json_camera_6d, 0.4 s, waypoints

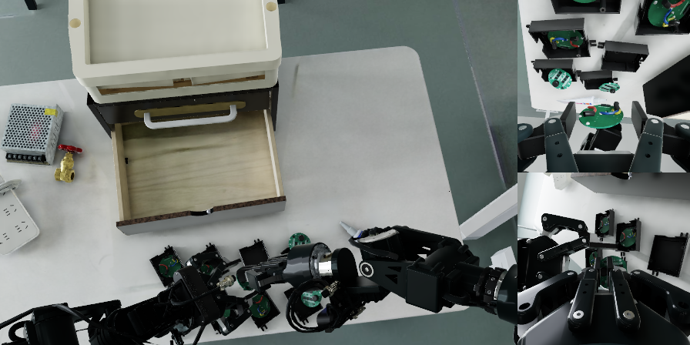R -22 179 910, -76 20 62, 59 -19 79, 11. L -26 191 928, 63 -15 76, -51 -82 26, 62. Camera 1048, 0 -32 -95
{"right": {"position": [-0.022, 0.179, 0.910], "rotation": [-0.273, -0.962, -0.030, 0.586, -0.191, 0.788], "gripper": 0.011}, "left": {"position": [-0.026, 0.191, 0.928], "rotation": [-0.583, 0.554, 0.595, -0.510, -0.819, 0.263], "gripper": 0.062}}

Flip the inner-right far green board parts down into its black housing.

{"right": {"position": [-0.021, 0.179, 0.911], "rotation": [-0.273, -0.962, -0.030, 0.586, -0.191, 0.787], "gripper": 0.000}, "left": {"position": [-0.026, 0.194, 0.930], "rotation": [-0.585, 0.551, 0.595, -0.508, -0.821, 0.261], "gripper": 0.034}}
